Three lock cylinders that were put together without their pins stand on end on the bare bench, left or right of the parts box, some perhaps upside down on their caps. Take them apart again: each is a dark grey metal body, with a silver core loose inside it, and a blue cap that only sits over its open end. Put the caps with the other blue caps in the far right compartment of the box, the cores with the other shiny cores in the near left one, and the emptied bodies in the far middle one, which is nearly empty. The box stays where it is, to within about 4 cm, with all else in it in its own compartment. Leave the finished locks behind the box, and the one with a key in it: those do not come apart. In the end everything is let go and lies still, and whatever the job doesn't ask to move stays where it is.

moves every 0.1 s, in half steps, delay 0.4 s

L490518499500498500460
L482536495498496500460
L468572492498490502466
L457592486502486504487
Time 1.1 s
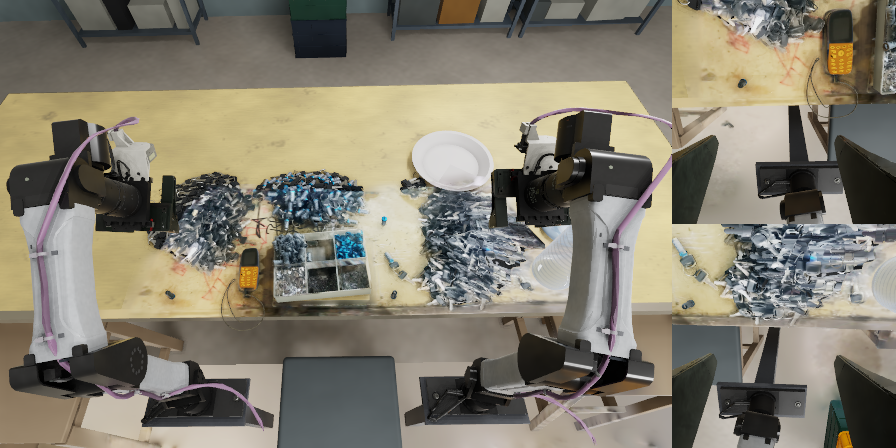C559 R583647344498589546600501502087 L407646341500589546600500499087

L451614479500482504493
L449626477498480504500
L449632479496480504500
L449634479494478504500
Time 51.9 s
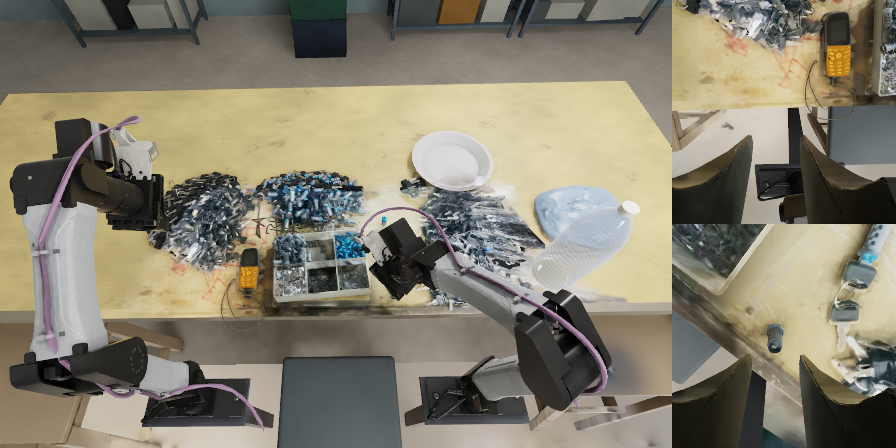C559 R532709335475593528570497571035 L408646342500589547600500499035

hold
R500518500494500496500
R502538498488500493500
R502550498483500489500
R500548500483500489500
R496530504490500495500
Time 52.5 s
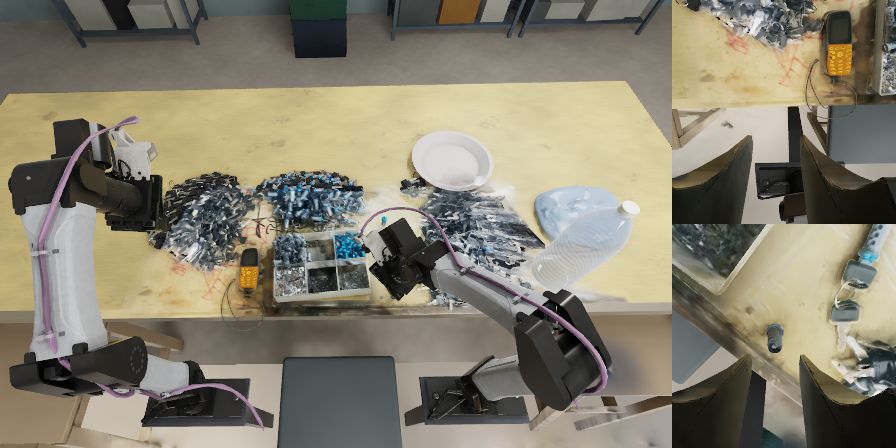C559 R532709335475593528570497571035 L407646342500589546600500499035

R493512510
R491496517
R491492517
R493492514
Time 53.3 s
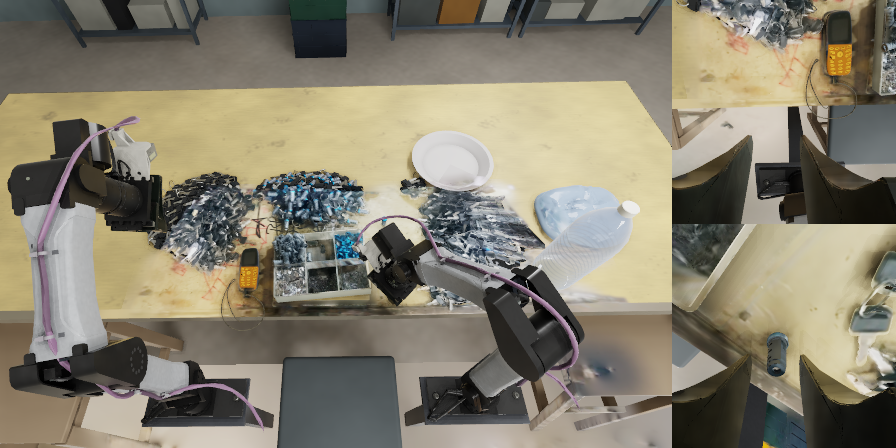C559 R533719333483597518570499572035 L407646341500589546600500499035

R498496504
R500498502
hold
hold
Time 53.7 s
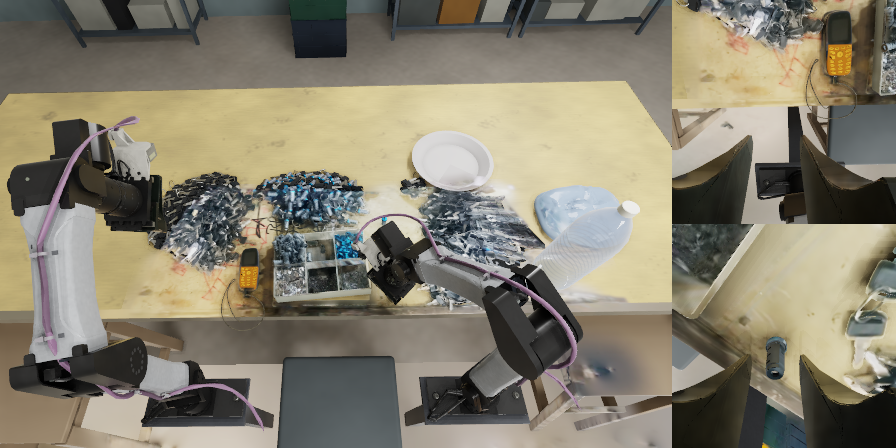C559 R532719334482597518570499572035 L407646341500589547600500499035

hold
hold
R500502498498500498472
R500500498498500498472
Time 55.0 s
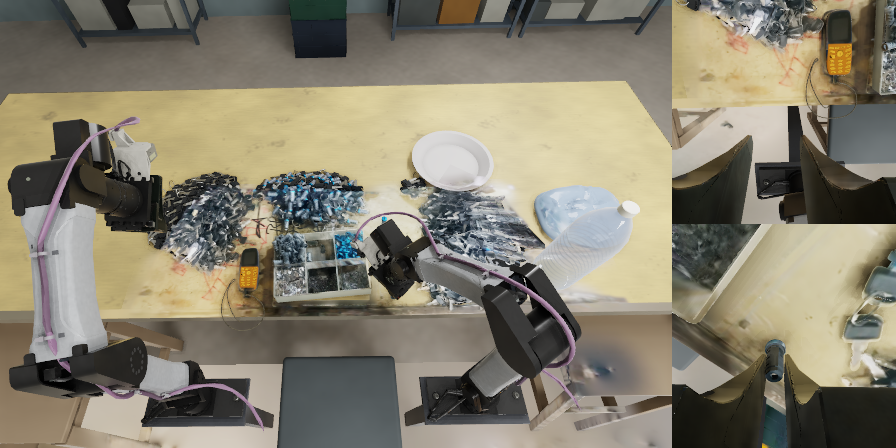C559 R532718334482597518570499572013 L407646341500589546600500499035

R507468490510500507490
R509470487510500507490
R507474488510500507490
R507472488510500507490
R504468492512500507490
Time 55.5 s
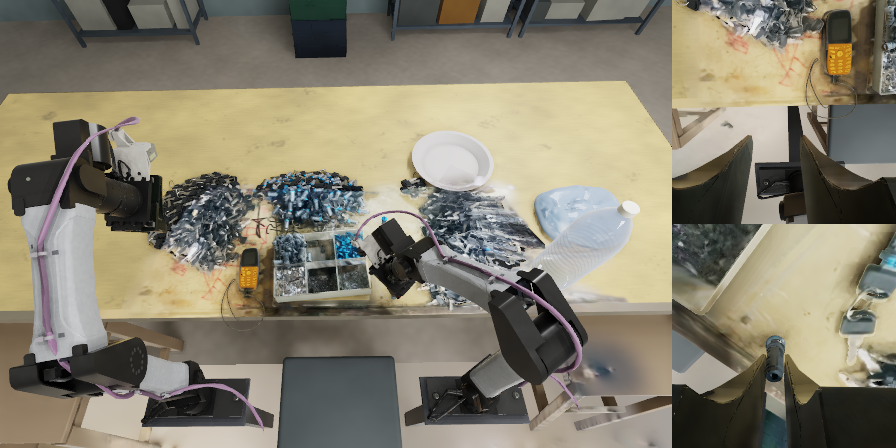C559 R532715335480596521570498572013 L407646341500589546600500499035

R504476494508500506490
R506490492
R507500490
R507500490
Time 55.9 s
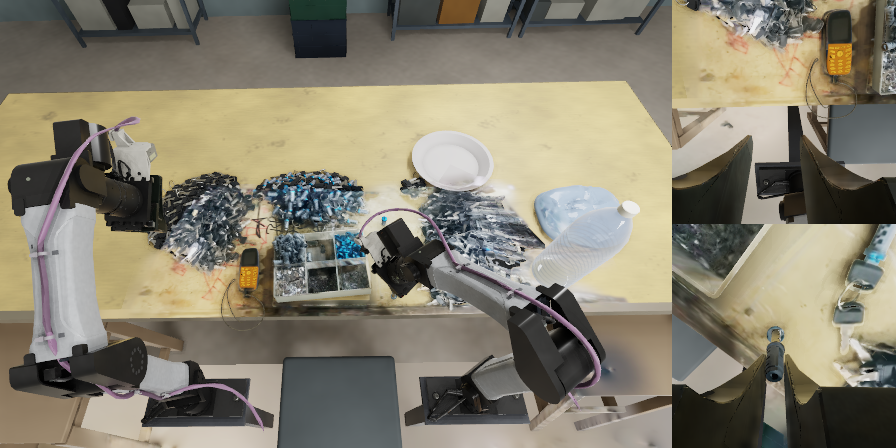C559 R532710335476593527570497572013 L407646341500589546600500499035

R507502490
R507500490
R507502490
R506500494
R504502496
hold
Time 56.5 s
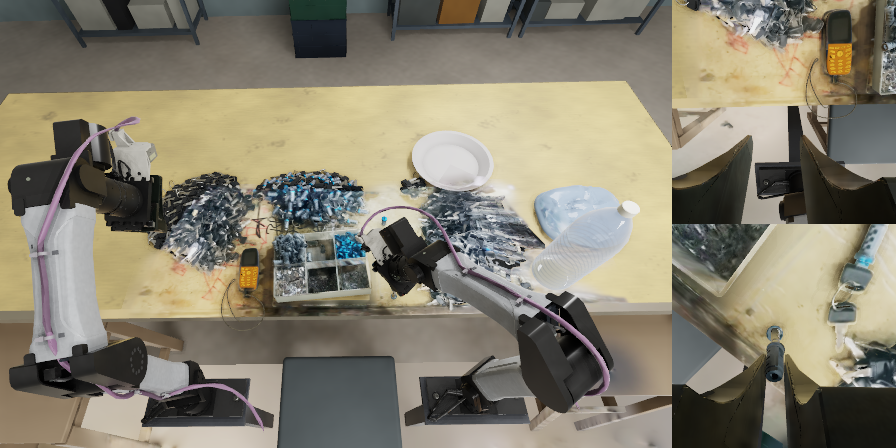C559 R531708335475592530570496571013 L407646341500589546600500499035

hold
hold
hold
R488486509502500502490
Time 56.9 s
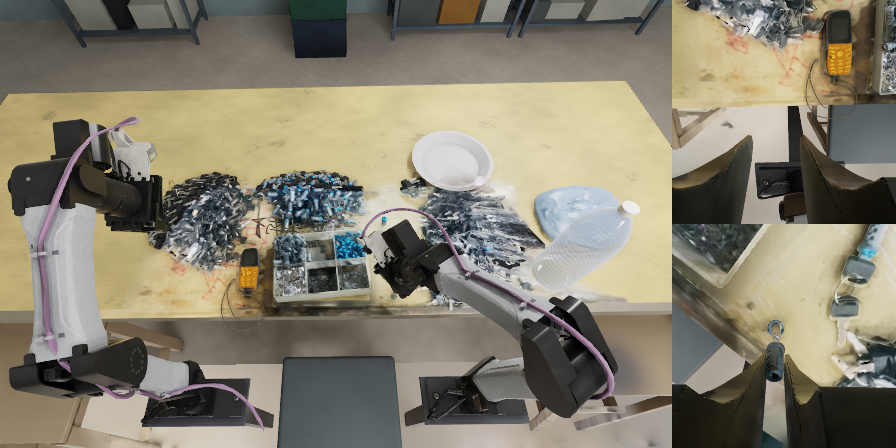C559 R532708334475592530570496571013 L407646341500589546600500499035

R479472517
R448450541508502508490
R413432569517504513490
R390438586519506515490
R385452590517510515490
R379468596517512517490
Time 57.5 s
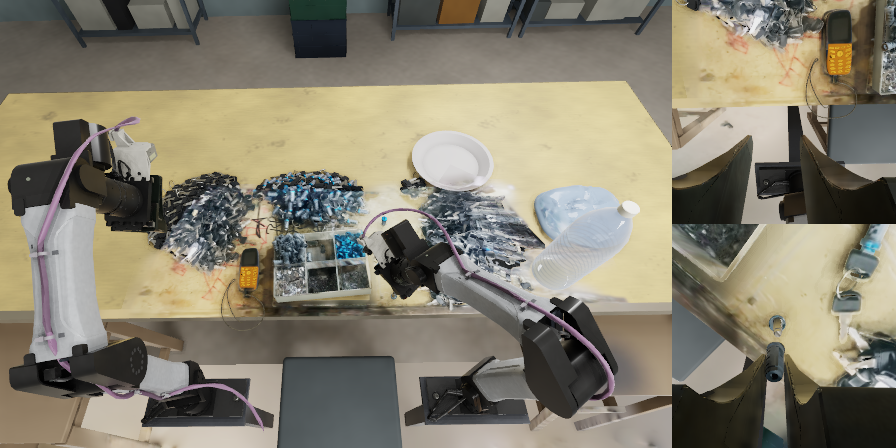C559 R532707334475592529570496572013 L407646341500589546600500499035

R375476599517512519490
R375494599517512519490
R377510599515510519490
R388538588513510517490
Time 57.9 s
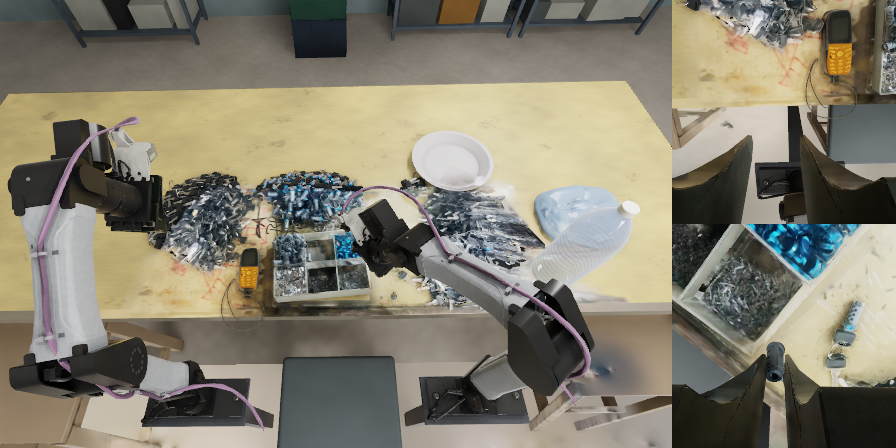C559 R515697346466586538570496571013 L407646341500589546600500499035

R402560577511510517490
R429574554507508512490
R450578537504506508490
R469560524502506504490
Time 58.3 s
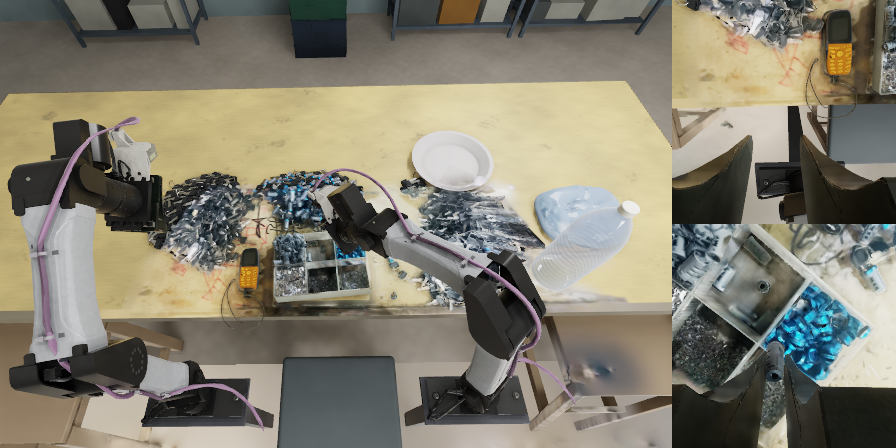C559 R494696362458577548573497568013 L407646341500589546600500499035

R485550511
R494542504
R496538500
R498536498
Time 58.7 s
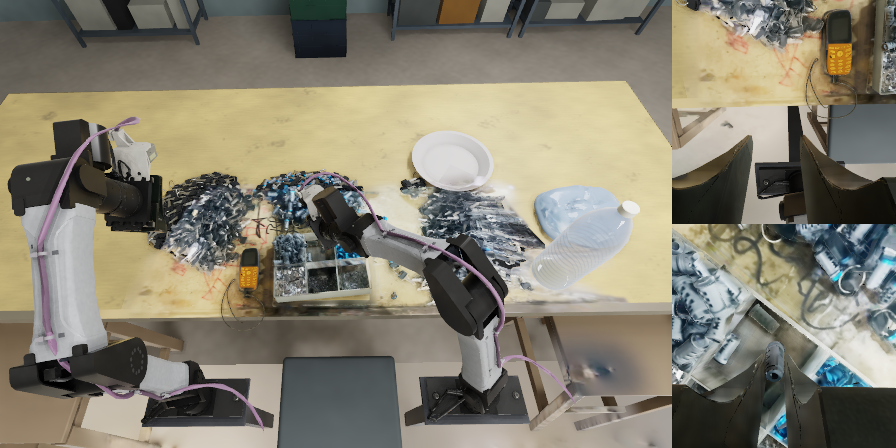C559 R484705370453570553575500567013 L407646341500589546600500499035

R498536498
R498536498
R498536498
R500530498
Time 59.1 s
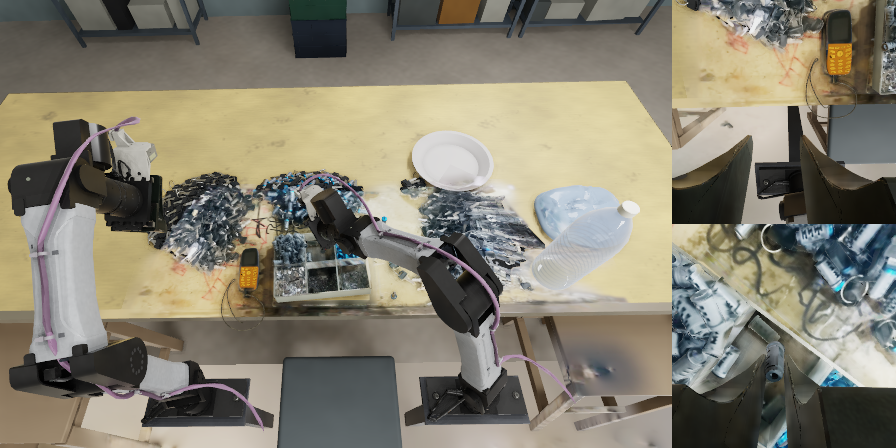C559 R482707372452569554575500566013 L407646341500589546600500499035

R500514500
hold
hold
hold
hold
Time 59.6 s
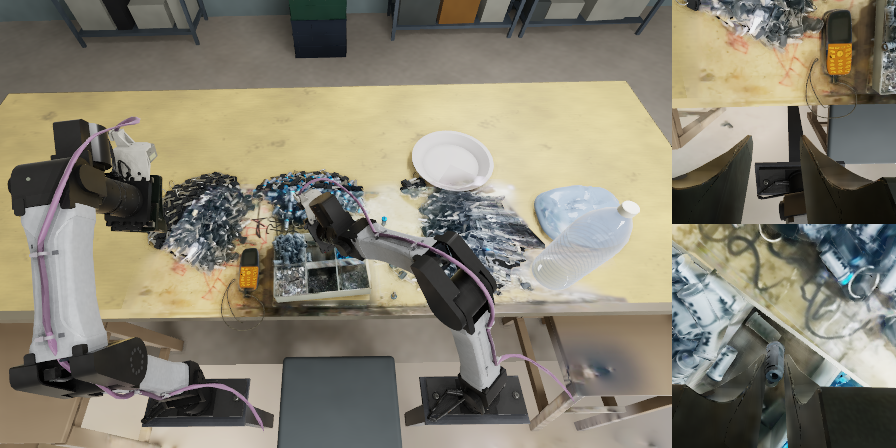C559 R482711371454571553576500565013 L407646341500589546600500499035

R498498500500498500514
R498498500500498500512
R498498500500498502510
hold
hold
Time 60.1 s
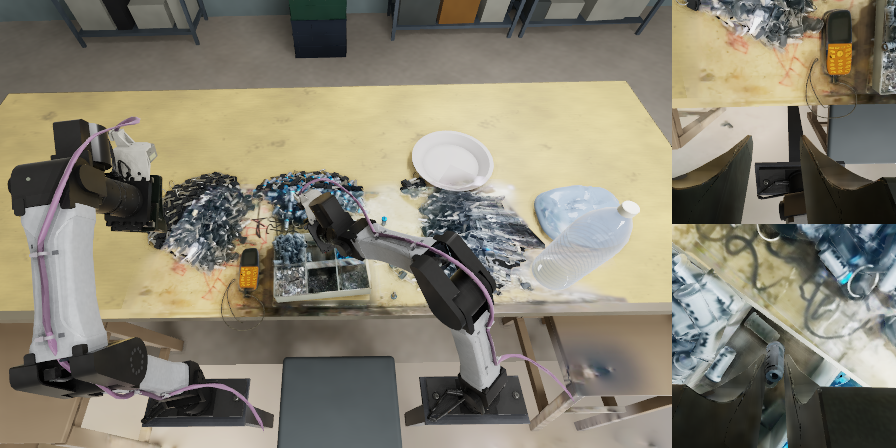C559 R483711371455571554576500565013 L407646341500589546600500499035

hold
R502482498
R504464496500502500500
R531438478496516500500
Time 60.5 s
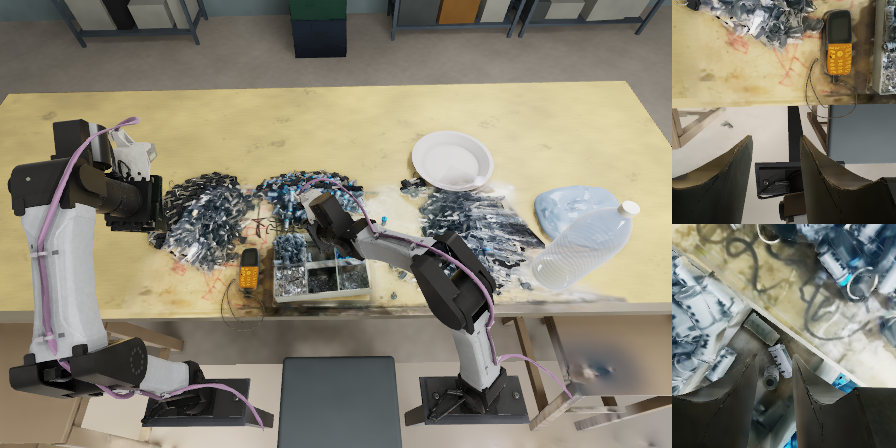C559 R482711372454571554576500565024 L407646341500589546600500499035

R552406467496530506500
R579386450501546512515
R601390439503556514515
R618426426503564512509
R626458421501568512500
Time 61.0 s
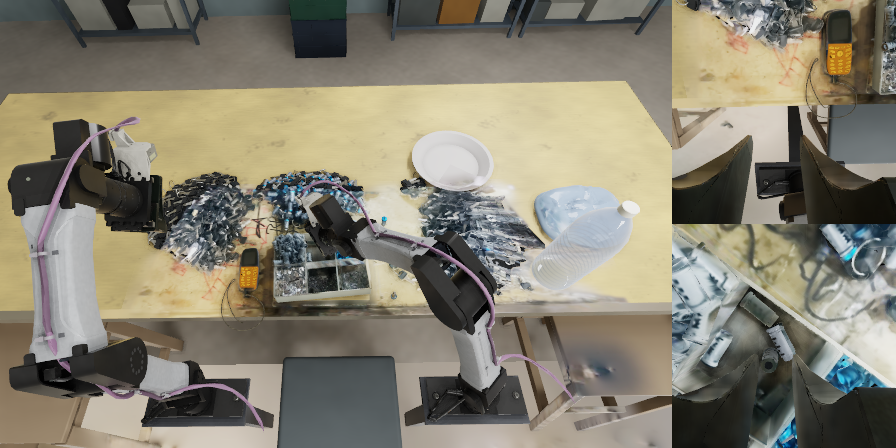C559 R486712368459576550578500563024 L407646341500589546600500499035

R630482419503568512500
R630492421505570512500
R622506429509566512500
R613518436511564513500
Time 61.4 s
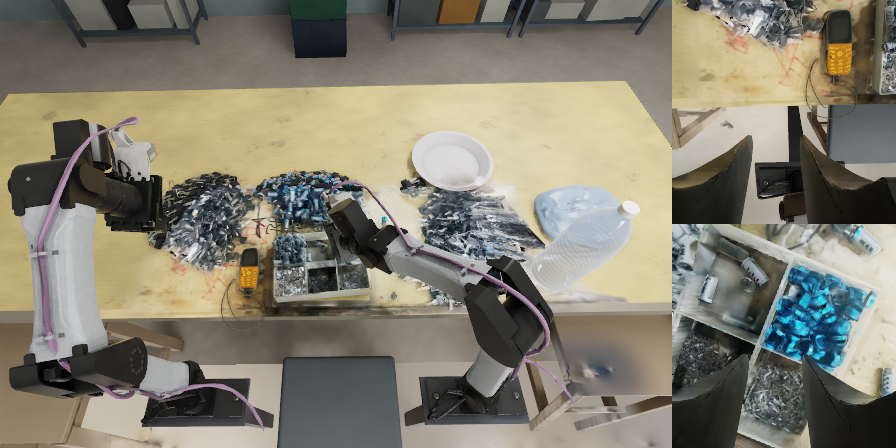C559 R502699356470575559591504542039 L407646341500589546600500499035

R592530451513554511500
R572532466513544511500
R547524484512532507500
R534514492510522505500
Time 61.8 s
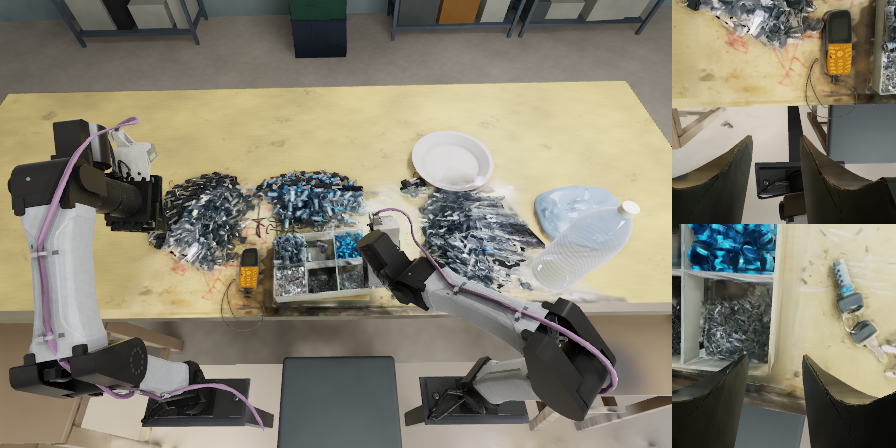C559 R522702341487575565599507512039 L407646341500589546600500499035

R518500501510514505500
R512492503508508504500
R508486504508506504500
R506486504508506502500
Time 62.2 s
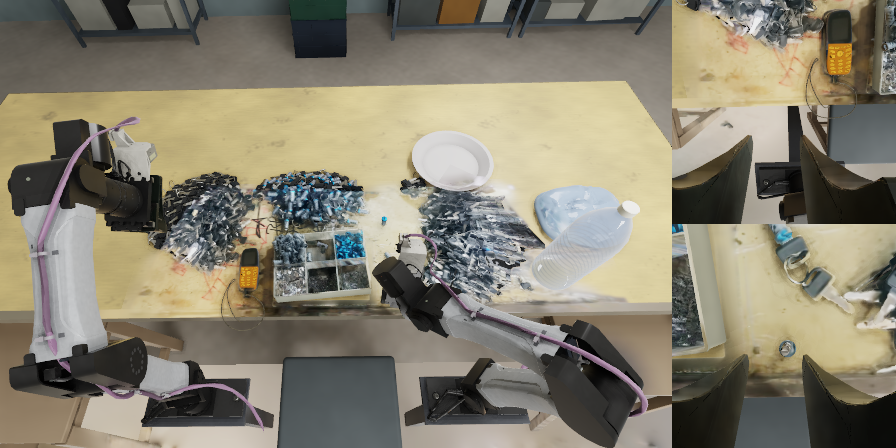C559 R533709335498573568599509493039 L407646341500589546600500499035

R506486504508506502500
R506486504506504502500
R506490504504504502500
R506494502
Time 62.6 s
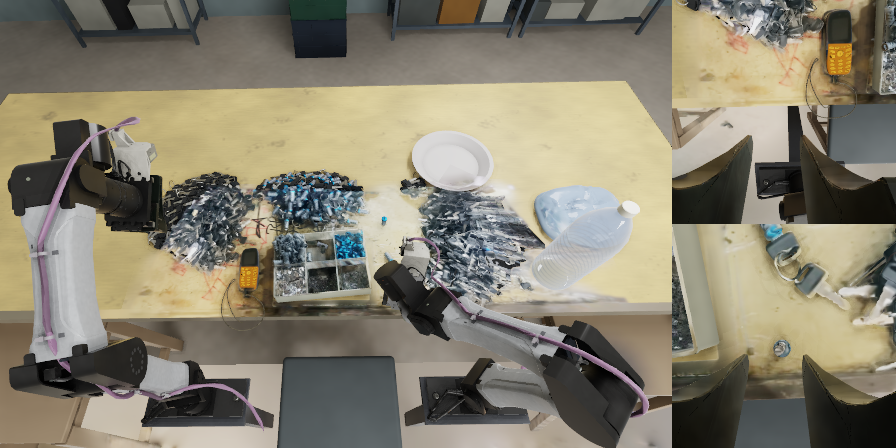C559 R533710334499572569599511491039 L407646341500589546600500499035

R504500500
hold
hold
hold
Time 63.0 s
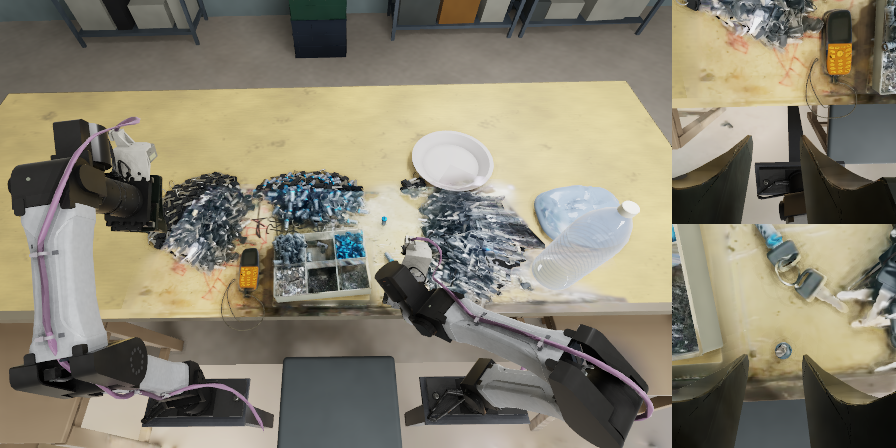C559 R534708335499571571599512490039 L407646341500589546600500499035

R500520502494500492500
R496538504487500487500
R494552504483500481500
R489546511485500483500
R483522515492500492500
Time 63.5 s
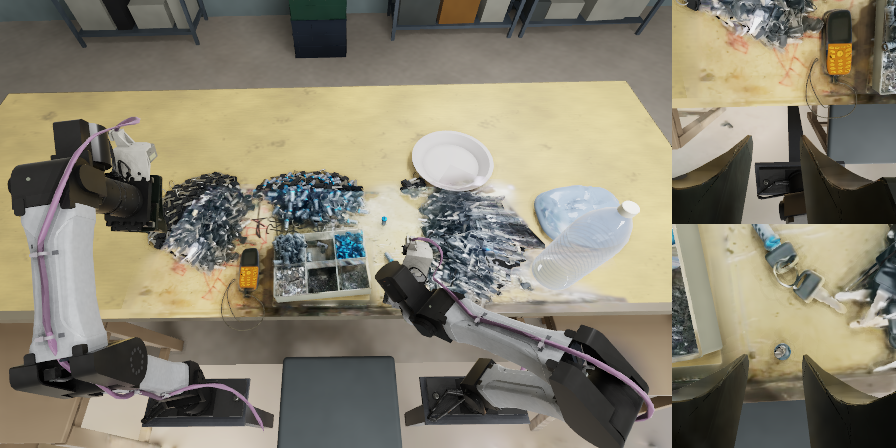C559 R534708335500570571599512489039 L407646341500589546600500499035

R483508515
R485496515
R483494515
R483492515
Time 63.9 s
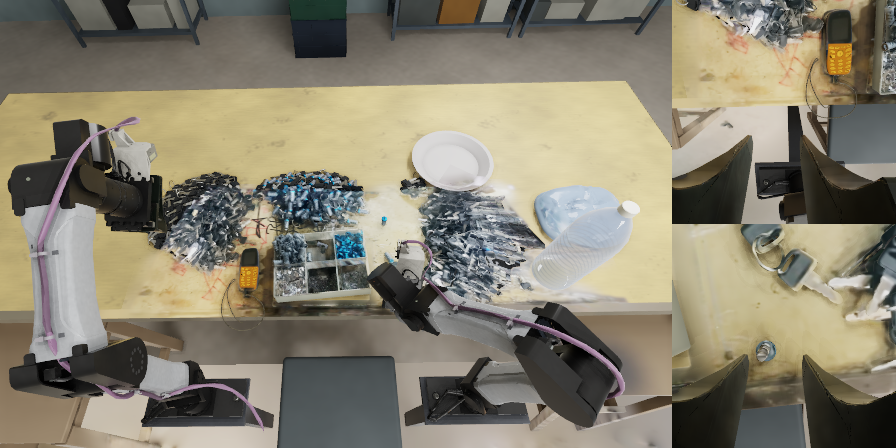C559 R535718334508577564599500488039 L407646341500589546600500499035

R483494515
R483492515
R485494511
R490498505
R494500502
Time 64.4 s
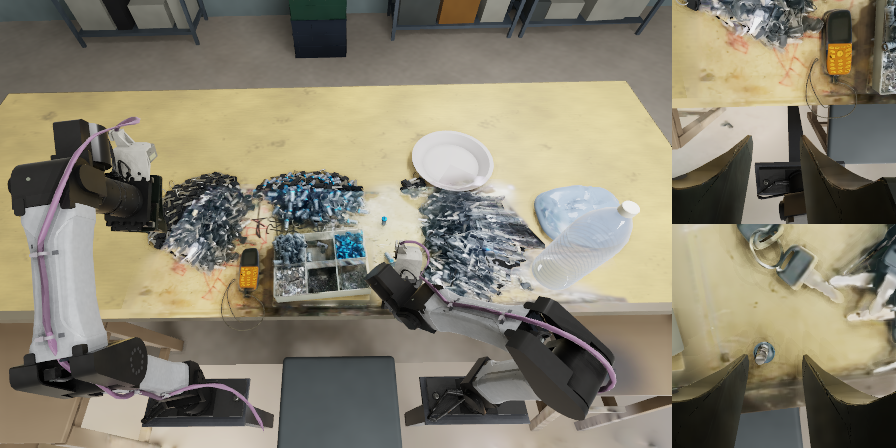C559 R535719334509577563599499488039 L407646341500589546600500499035

hold
hold
hold
hold
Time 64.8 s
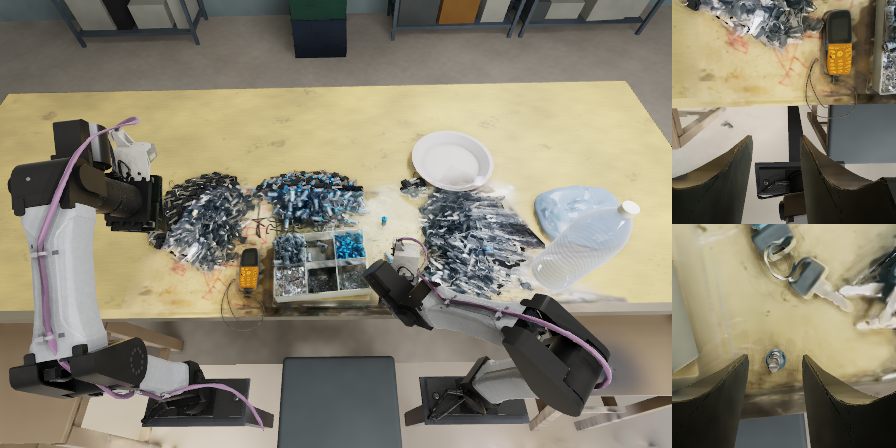C559 R534718335508577564599500488039 L407646341500589546600500499035

R500500498498498498460
R500500500500498498460
R500500500500500498482
R502502498500500498494
R504502498500500498493
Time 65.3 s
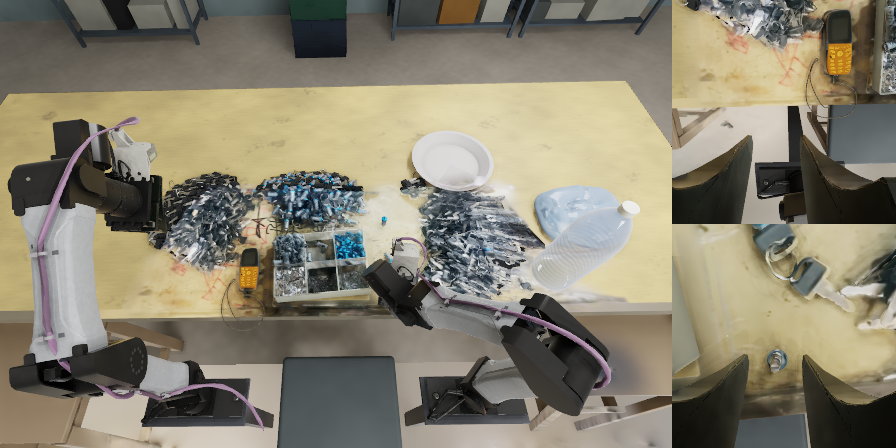C559 R533718336508577564599500488029 L407646341500589546600500499035

R504500500500500498493
R504494500502500502494
R502486500504500504494
R502470498508500508493
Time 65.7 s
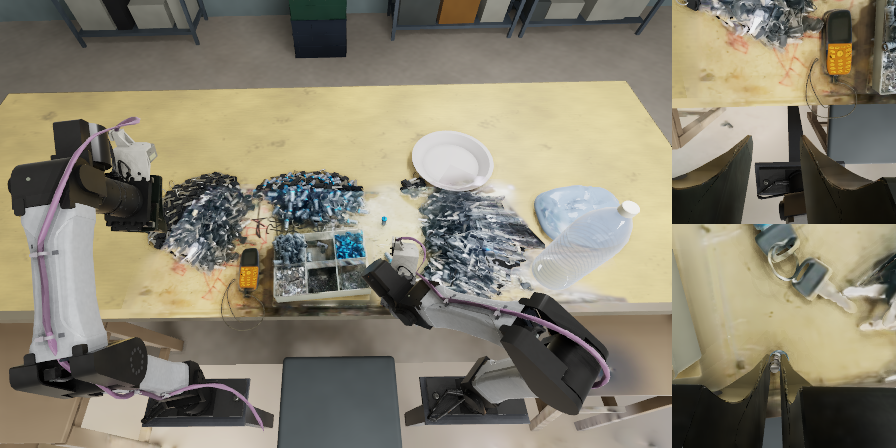C559 R533718336507577564599500488007 L407646341500589546600500499035

R502456498513500513493
R506450496515500515494
R510456491515500515493
R513480487508500508493
R515498487
R513508489
R513510489
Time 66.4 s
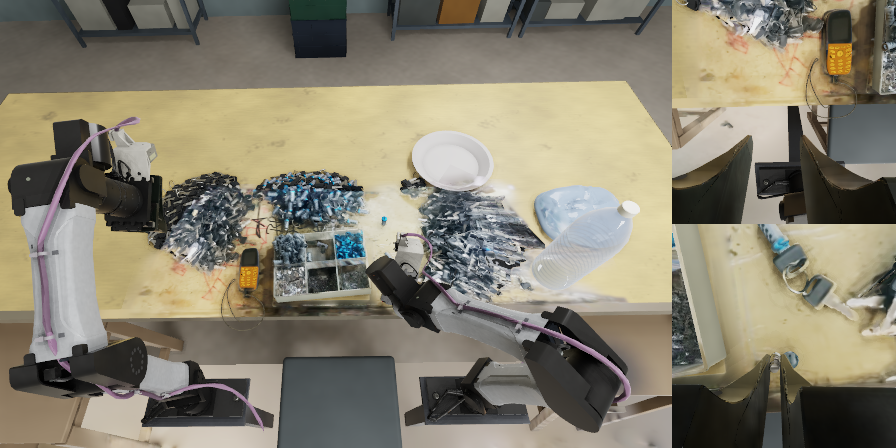C559 R531710337501572569599509489007 L407646341500589546600500499035

R513508489
R513508489
R510504493
R504500498
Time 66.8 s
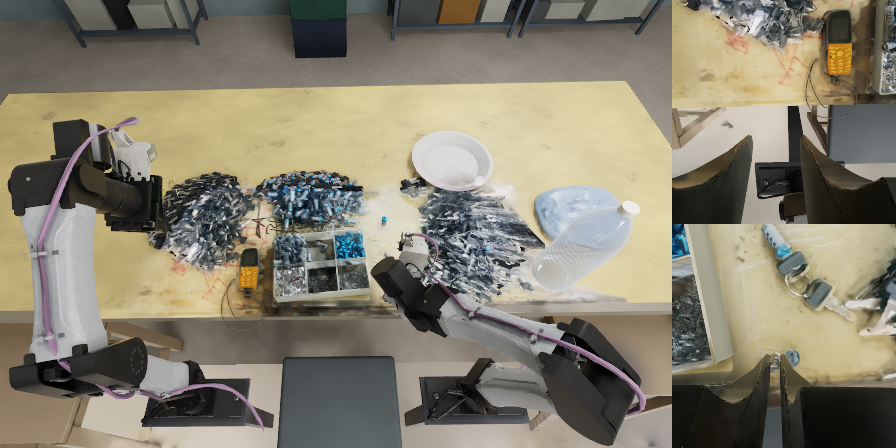C559 R532707337499570571599512489007 L407646341500589546600500499035

hold
hold
hold
R486486503494502502493
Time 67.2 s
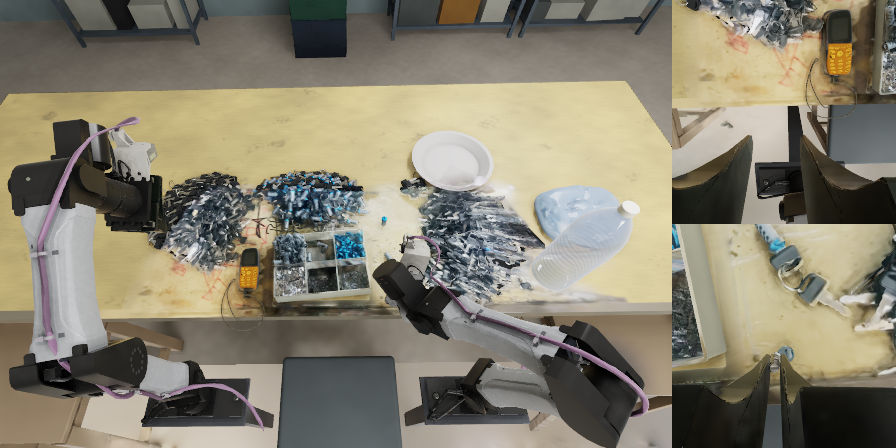C559 R533708336500570571599512489007 L407646341500589546600500499035

R470470504490504507493
R415450516473512521493
R363438527458520536493
R325450529444530547493
R311464522439540551493
R303484516432550548493
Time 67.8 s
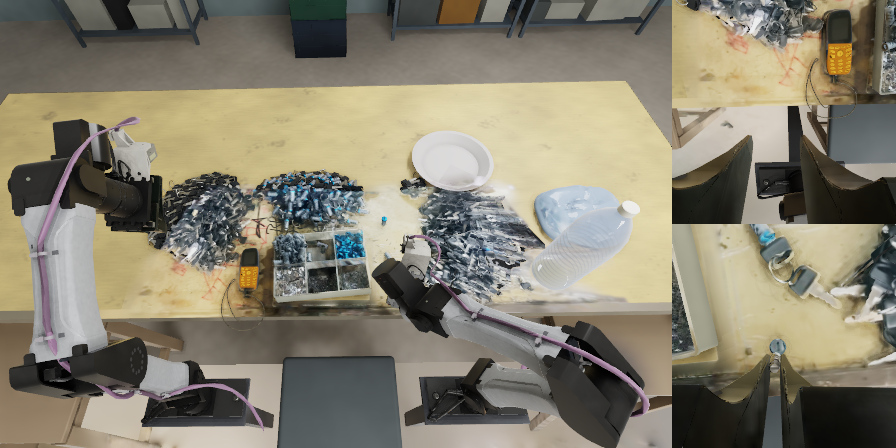C559 R533707335503574567599508487007 L407646341500589546600500499035

R300496512428556542493
R308514510432562534493
R320526505433564528493
R354542500445556521493
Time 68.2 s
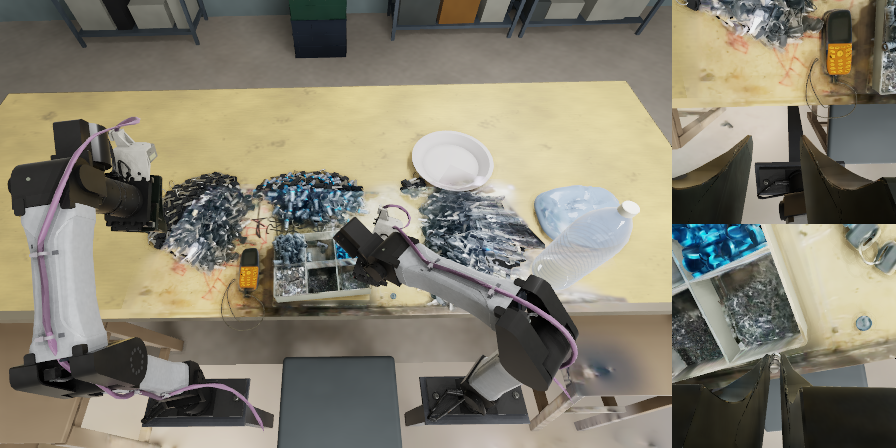C559 R511699340501590543594514468007 L407646341500589546600500499035

R378552498455550516493
R420548494467534512493
R444544493478522509493
R467528490486514507493
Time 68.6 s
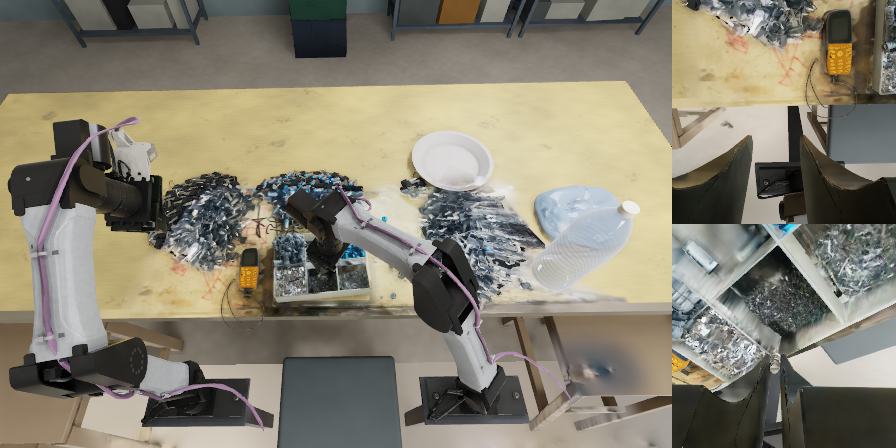C559 R485701343499599511579508439007 L407646341500589546600500499035

R476516491490508505493
R482512491492504504493
R482512493492502504493
R485514491492502502493
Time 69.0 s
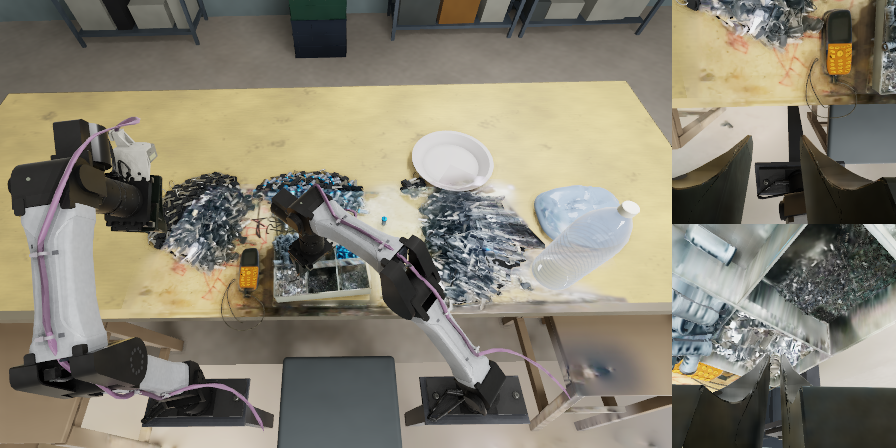C559 R474708344496600497567501426007 L407646341500589546600500499035

R485514491494502502493
R488514493
R492510494
R494506498
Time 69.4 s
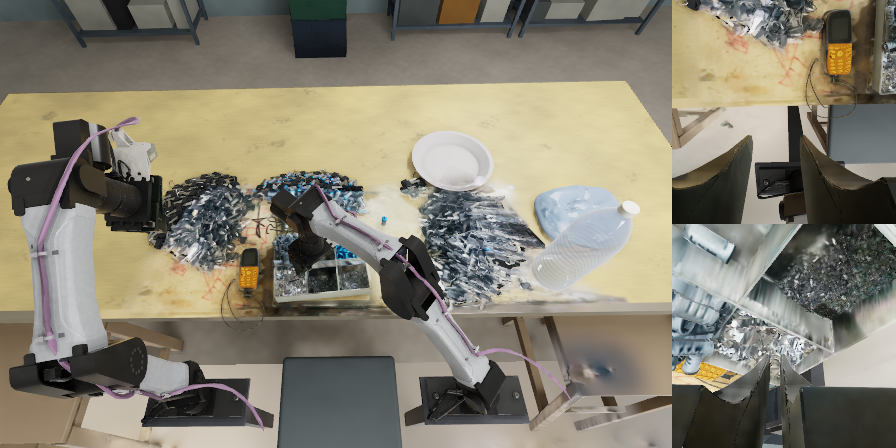C559 R473708344495600497566501425007 L407646341500589546600500499035

hold
hold
hold
hold
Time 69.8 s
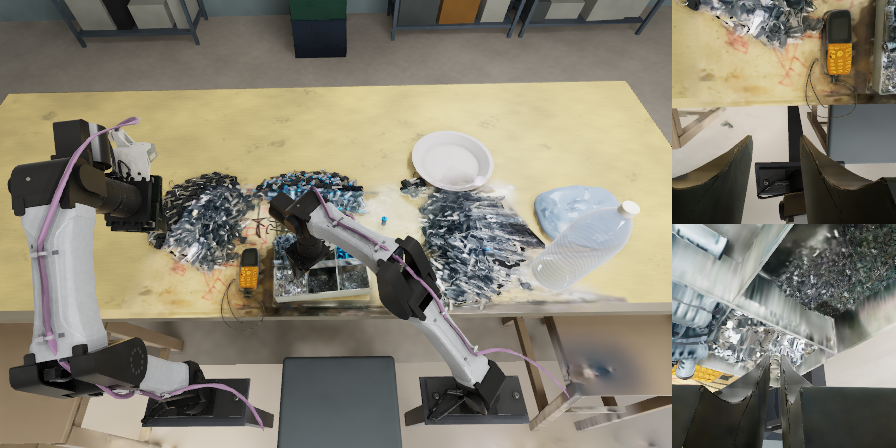C559 R472709343494600494566499424007 L407646341500589546600500499035

hold
R500498502500500500514
R500498502500500500512
R500500500500500500509
R504504498
R504504498
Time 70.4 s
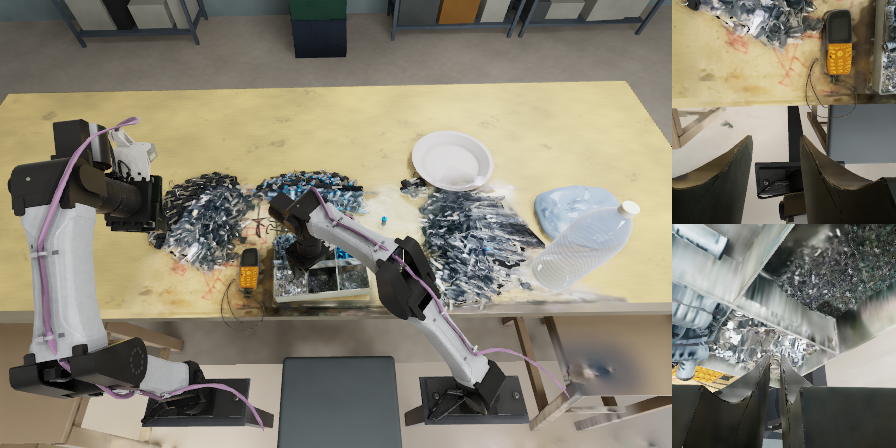C559 R472710343494600494565499424008 L407646341500589546600500499035

R504504498
R514486497500496498500
R526468497502494498500
R570448496508474502500
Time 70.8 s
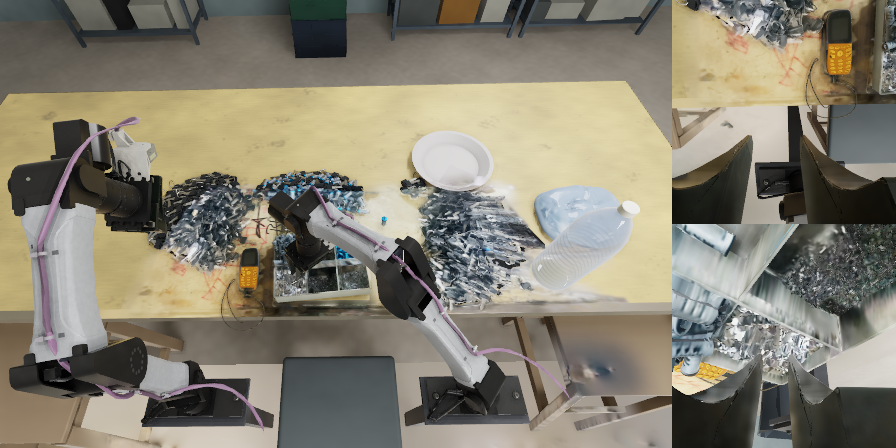C559 R471709343493600494565500424018 L407646341500589546600500499035

R612430492516456505500
R646416498526440509516
R667412507534430508516
R678442503536424500510
R682474494534420492500
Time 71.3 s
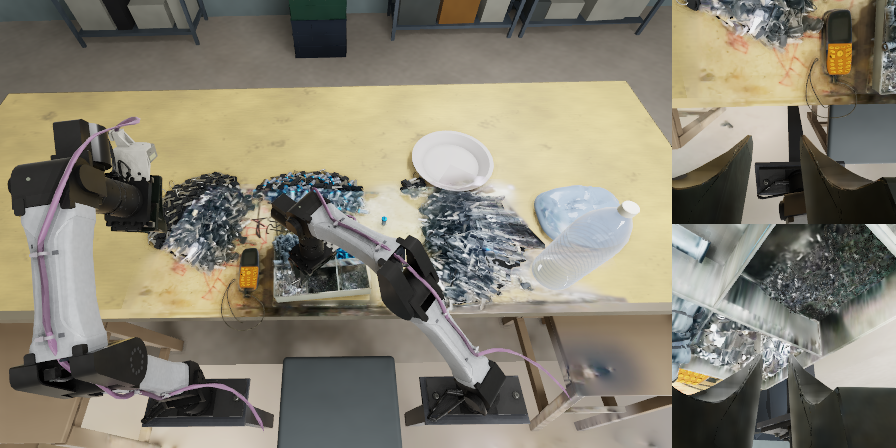C559 R476710340496600492570497428018 L407646341500589546600500499035

R676510491531420486500
R668530491531420484500
R638546493527430485500
R610552494523440483500
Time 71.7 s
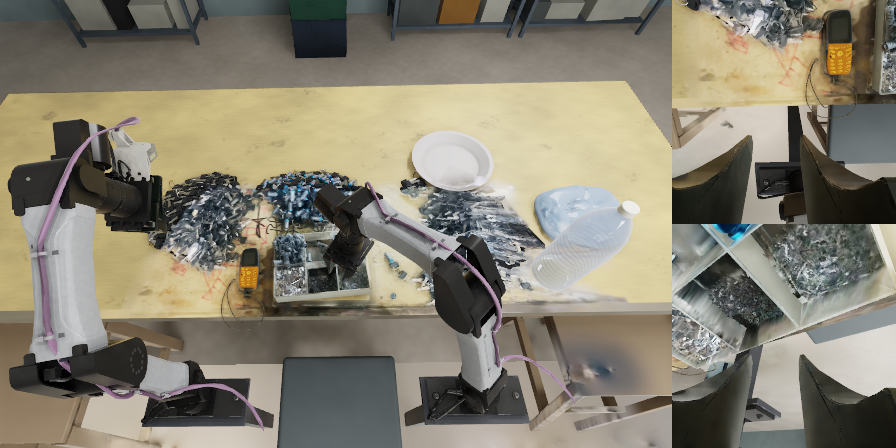C559 R500700340491600504587510452034 L407646341500589546600500499035

R572542496517456485500
R552528495511470489500
R532506502510484493500
R524492505510492497500
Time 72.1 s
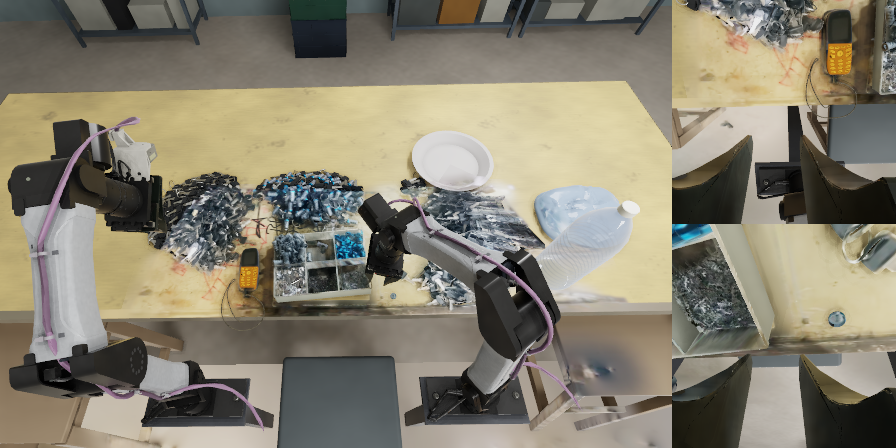C559 R523708339491599514598511485034 L407646341500589546600500499035

R516486507510496497500
R516486505508498500500
R516484505508498500500
R514484505508500500500
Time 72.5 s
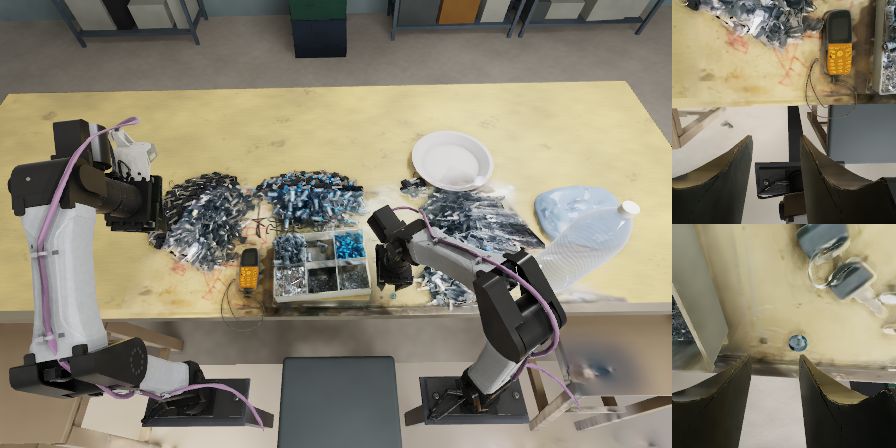C559 R529715337493599515600507500034 L407646341500589546600500499035

R512486505506500500500
R508494504
R506500500
hold
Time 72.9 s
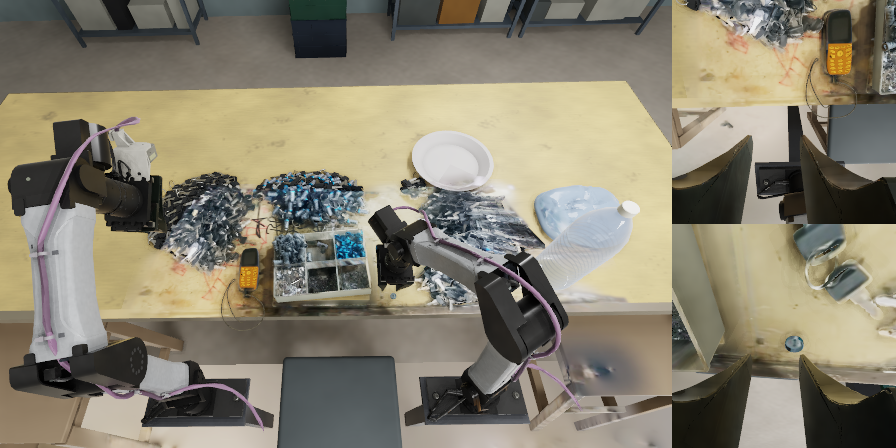C559 R530714337493598517600506502034 L407646341500589546600500499035

hold
hold
hold
R502514496496500496500
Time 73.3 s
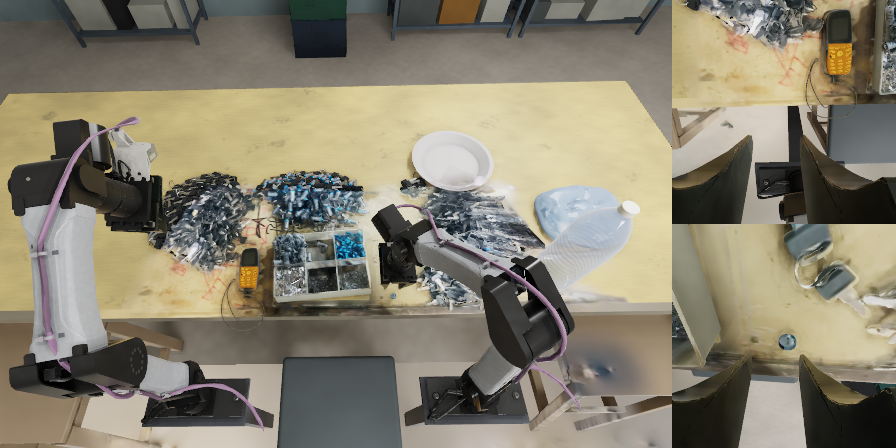C559 R531713338494598519600506502034 L407646341500589546600500499035

R505530490490500495500
R507544486485500491500
R509556482481500489500
R509556480481500489500
R509546482483500491500
R505534488488500493500
R503530490490500495500
R504526492492500494500
